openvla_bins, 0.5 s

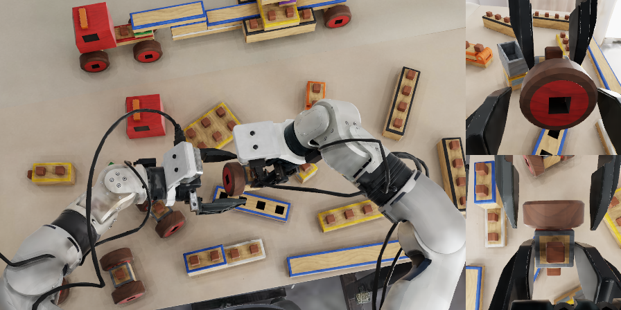R 32 27 845, -52 43 74, -21 -90 38, 31. L 3 37 856, 95 -5 30, 16 92 -37, 67. Camera 929, 0 -32 -95

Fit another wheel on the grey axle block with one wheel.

128 128 128 128 129 129 0 119 129 126 128 128 128 219
